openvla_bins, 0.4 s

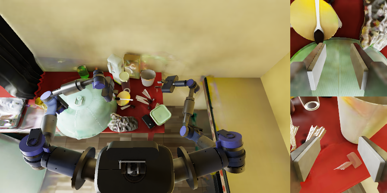R 107 -100 1414, -71 -1 70, 42 -80 42, 47. L -237 8 1258, 13 47 88, -5 88 -46, 30. Camera 1332, 1 -46 -89

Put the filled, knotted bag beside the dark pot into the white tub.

129 128 125 127 130 129 131 126 128 126 128 128 128 86
